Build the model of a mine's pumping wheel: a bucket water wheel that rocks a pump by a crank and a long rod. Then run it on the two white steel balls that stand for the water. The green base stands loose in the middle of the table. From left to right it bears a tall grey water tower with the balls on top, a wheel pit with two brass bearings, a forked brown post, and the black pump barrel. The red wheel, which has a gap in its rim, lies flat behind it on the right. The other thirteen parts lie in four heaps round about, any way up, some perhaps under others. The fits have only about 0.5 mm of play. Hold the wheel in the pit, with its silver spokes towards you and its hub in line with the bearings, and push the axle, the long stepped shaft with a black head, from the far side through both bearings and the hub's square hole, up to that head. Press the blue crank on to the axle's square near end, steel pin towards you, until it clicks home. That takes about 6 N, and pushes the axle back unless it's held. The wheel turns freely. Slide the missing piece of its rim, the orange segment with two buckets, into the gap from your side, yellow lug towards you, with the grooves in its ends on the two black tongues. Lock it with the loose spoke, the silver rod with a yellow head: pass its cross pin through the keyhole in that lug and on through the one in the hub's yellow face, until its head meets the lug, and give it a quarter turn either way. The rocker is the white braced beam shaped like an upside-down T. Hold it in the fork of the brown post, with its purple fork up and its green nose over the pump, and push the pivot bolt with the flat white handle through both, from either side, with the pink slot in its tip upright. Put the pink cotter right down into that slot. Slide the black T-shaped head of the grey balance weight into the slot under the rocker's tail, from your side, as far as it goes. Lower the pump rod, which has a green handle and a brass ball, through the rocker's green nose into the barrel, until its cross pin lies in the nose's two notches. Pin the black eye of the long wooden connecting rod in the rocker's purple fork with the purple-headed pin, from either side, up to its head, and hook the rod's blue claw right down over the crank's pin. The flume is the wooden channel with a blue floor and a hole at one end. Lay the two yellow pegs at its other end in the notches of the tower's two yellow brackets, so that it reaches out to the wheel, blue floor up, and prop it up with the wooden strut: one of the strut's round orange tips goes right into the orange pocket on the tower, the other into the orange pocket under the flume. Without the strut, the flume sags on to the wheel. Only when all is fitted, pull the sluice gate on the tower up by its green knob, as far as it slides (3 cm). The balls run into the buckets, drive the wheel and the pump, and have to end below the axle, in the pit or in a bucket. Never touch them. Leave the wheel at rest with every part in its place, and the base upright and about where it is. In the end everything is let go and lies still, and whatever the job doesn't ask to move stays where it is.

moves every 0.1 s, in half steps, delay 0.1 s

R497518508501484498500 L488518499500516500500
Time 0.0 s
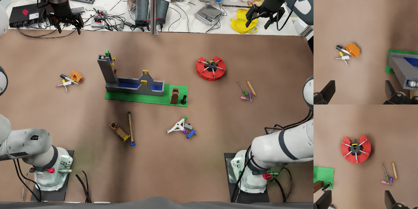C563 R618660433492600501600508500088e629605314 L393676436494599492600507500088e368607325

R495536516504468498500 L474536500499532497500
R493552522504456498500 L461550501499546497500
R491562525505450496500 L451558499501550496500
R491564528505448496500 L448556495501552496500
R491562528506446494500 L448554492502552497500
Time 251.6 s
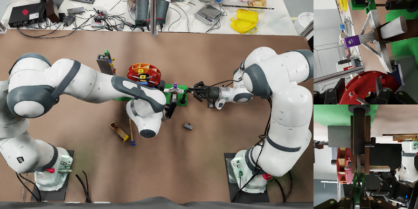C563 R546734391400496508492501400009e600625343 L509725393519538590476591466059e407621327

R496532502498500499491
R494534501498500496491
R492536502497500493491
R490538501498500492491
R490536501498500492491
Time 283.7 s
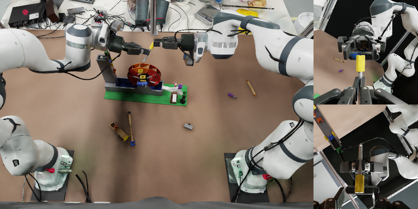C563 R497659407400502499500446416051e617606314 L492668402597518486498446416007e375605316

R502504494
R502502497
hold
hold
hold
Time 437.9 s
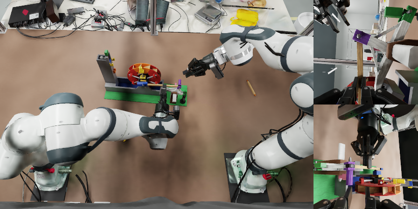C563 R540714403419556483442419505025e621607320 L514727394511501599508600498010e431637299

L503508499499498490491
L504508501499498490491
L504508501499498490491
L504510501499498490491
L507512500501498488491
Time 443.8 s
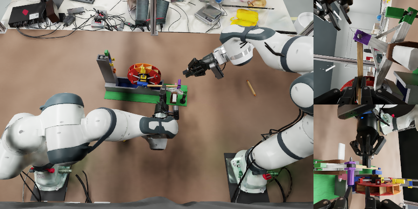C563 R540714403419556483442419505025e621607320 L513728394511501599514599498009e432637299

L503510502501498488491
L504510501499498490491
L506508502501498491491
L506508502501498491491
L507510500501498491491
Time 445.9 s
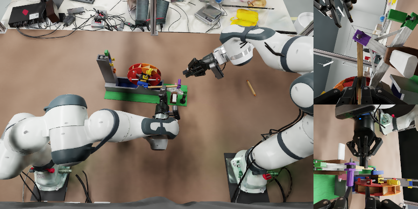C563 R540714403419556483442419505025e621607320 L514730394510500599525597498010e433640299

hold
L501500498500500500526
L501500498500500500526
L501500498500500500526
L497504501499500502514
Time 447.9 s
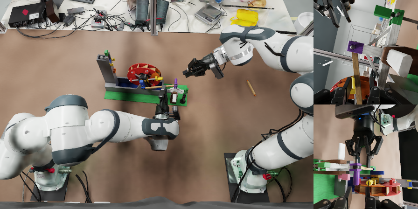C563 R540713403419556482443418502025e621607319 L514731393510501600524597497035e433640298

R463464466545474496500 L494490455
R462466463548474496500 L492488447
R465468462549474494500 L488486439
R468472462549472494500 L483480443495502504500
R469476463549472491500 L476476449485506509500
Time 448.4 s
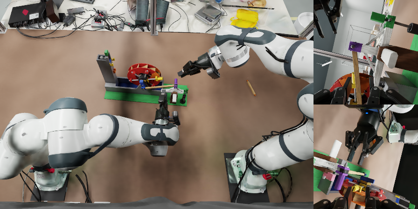C563 R531707397421559484446421470025e621605312 L514732386511502599524597496035e432638296

R470480466549470491500 L468468472473512516500
R472482467550470490500 L461464491463516519500
R472484467548468489500 L453458505459520523500
R473484468548468489500 L451454513459524523500
R472484467547466490500 L448454514459528523500
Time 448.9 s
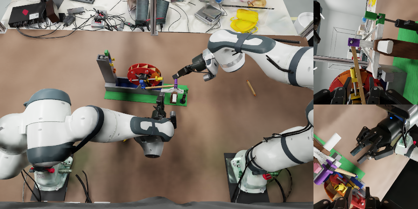C563 R524703390425565488454435439025e622604305 L510730381515521597512597477035e422627298

R472486470547466490500 L446456510461530522500
R472488470547466490500 L442460505462532521500
R471490471548466489500 L442460500465534520500
R469490470548466489500 L437460497465534520500
R468490469547464490500 L436460496468534520500
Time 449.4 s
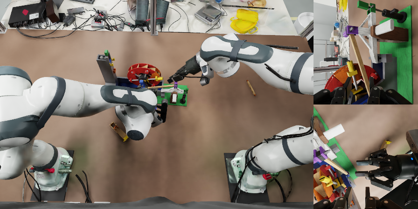C563 R517701384429570490469457415025e622603301 L501725383525551583493586449035e402612306

R468492469547464490539 L430460494466534518500
R468494472545464489539 L422464491466532518500
R468496472545464489538 L417464488466532516500
R467496474545462489525 L413464486466532516500
R465496472545462489512 L411468482468532515500
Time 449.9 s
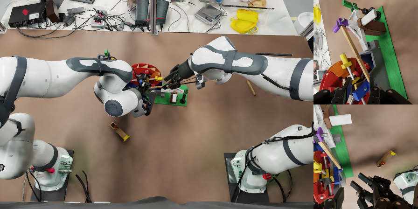C563 R510700378434575494489482402058e622603298 L489720382533572561470569434035e383606309

R477494485533472493500 L429474484479524510500
R475496483532472492500 L431478481480522508500
R484496495523482494500 L447484479484516506500
R479498491526478493500 L442484476480520508500
R475498491529476493500 L438482474478522507500
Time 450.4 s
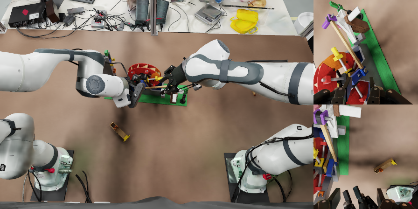C563 R506701373438578496506500400064e621603297 L477716381536583543456556430035e367604310

R472500488529476493500 L438482471477524509500
R473500490526478493500 L439484469480522508500
R476502493522482495500 L445484466481518507500
R478504497518484495500 L457484467485516505500
R482504502516486494500 L467486471488512504500
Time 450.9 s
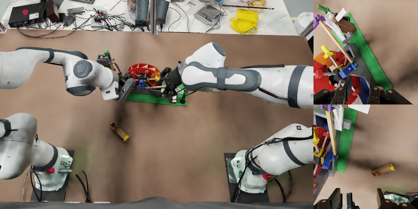C563 R502701370440580498520512403064e621603297 L468714379537588529446546430035e353605312

R481506504515488495500 L472488474488510504500
R480504506514490497500 L475490479489510505500
R478504505514490497500 L476490482489510505500
R478506505512492496500 L478488483491510503500
R480508506512492496500 L481488485492508502500
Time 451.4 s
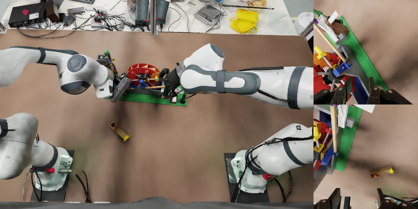C563 R501701368442581499526517405064e621603296 L463713377537590522441541431035e344607314

R481508507509494497500 L486488486492506502500
R483506511507496497500 L492490487494504501500
R485506512507498497500 L493492488494504501500
R485506512507498497500 L497492491
R485504512506498499500 L496492492
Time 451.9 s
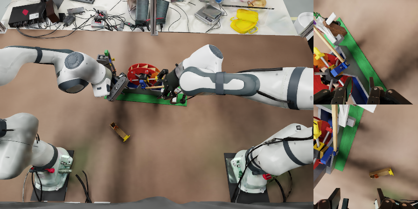C563 R501701368443582499528519406064e620603297 L462712376537591519439539431035e340608315

R485504509 L497490493
R486502507 L498490499
R488498507 L499492502
R491496506 L499496504
R495494504 L501498506
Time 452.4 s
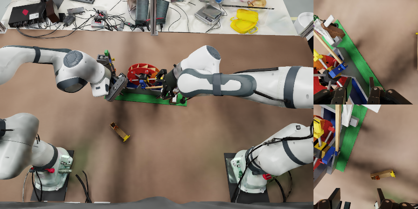C563 R499702369443582501529521407064e619603298 L461711375537591517438538431035e338609316

R499496502 L502500504
L502502504
R504500498 L502502504
R504500498 L502502504
R502500497 L502502504
R502500497 L502502504
R502500497 L501504503
R502500497 L501504503
R502500497 L501504503
R504500498 L501504503
R504500498 L501504503
R504500498 L501504503
R504500498 L501504503
R502500497 L501504503
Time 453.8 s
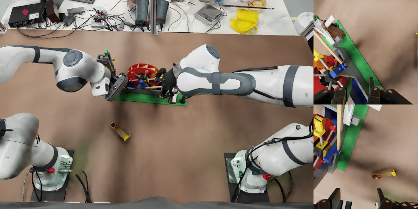C563 R499702369443582501529521407064e619604299 L461711375537591517438538431035e338609316

R502500497
hold
R493504488509490497500 L474492492492508502500
R483508482519478493500 L447484482482518502500
R480508480520478494500 L439482479480520501500
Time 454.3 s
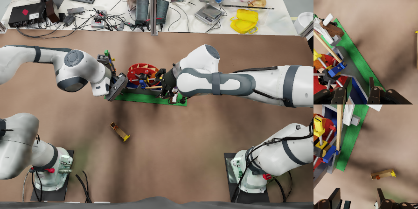C563 R499702369444583501531522408064e618604299 L460712375535592516437536431035e337610316

R471512479523474494500 L427468466473526497500
R469514482527470496500 L419462452468530493500
R469518489525470495500 L425462446469530492500
R464522489527468496500 L423462442469530489500
R462524489528466494500 L422462441467532488500
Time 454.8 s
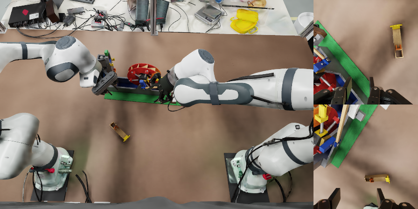C563 R495703363448585502547531417064e618604298 L446710373530595499427522436035e325616319

R461520491525470495500 L428466445472528488500
R454522486527466496500 L427466452473526487500
R448524485528460494500 L425468453474526488500
R441528480530456494500 L443474463482520488500
R437530480532452492500 L465478472489512488500
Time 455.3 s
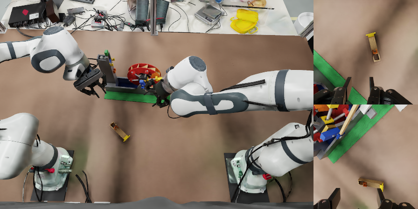C563 R492708359453588506564539434064e615604300 L432707367529593477418512445035e311626320

R433534478532452492500 L485482478495506489500
R433534478530450491500 L493486481497504491500
R434536476527450492500 L495490482497504493500
R433538475527450492500 L495490482497504493500
R431540474525450490500 L495490485499504494500
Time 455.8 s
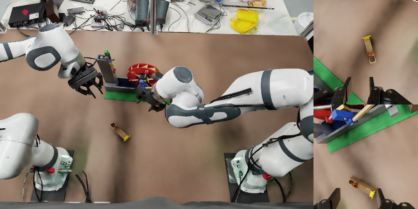C563 R485714353459591510583542463064e609606305 L430706365530592474416512447035e308630320

R432542472525450490500 L496492488500502493500
R431544471523450491500 L498494489
R432546472522450488500 L497498493
R432548472522448488500 L497502498
R434550473522448485500 L498504503
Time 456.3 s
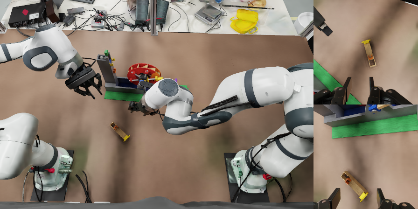C563 R477722347464592514593537496064e601609310 L430704363533590472416515448035e305633319

R435552471520448484500 L498504506
R435554471520448484500 L500504507
R436556470520446484500 L500504507
R436560470518446483500 L499506509
R437564468519446482500 L499506509
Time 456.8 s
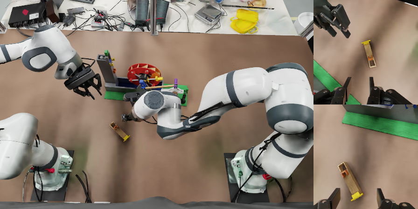C563 R469731342469594517592525529064e591615315 L429704363534590472416515448035e304634319

R434564469518448481500 L499506509
R433566468517448482500 L499506509
R433568468517448482500 L500506507
R446550476510460488500 L500506507
R451550480508466488500 L499504504
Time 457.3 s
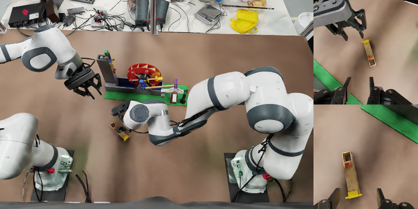C563 R462742336476595520581509557064e581623317 L429704363533590473416515448035e304634319

R455544485507468490500 L501504506
R457542486507470490500 L502504504
R462532485504476493500 L501502503
R466530490502482497500
R471528493501488498500
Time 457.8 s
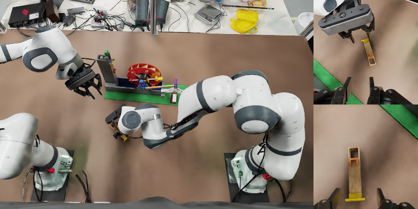C563 R458750334479595521572501569064e575629319 L429705363532591473416515448035e305633319

R473526497501490498500
R476526496500490500500
R474524495498492499500
R476524493498492499500
R473524494500492500500
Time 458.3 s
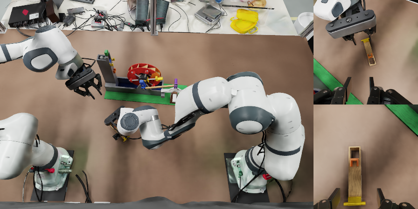C563 R456754335479595522571499571064e572631319 L429705364532591473416514448035e305633319

R476520493500492500500
R477516492499492502500
R479510491497492501500
R479506491497492501500
R479504491497494501500
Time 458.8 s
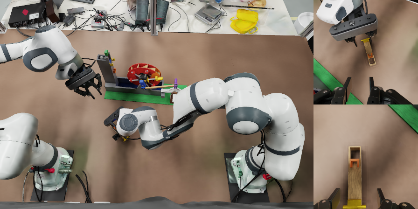C563 R456756335480595522570498571064e571633320 L429705364532591473416514447035e305633319

R482506491497494501500
R485506490497494501500
R488506490
R494504491
R496502495
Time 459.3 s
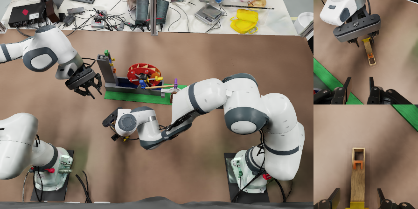C563 R454756334479595522568499573064e570635320 L429705364532591474416514447035e305633319

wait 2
R503496499
R504498501
R504498501
R504498501
R504498501
R504498498
R504498498
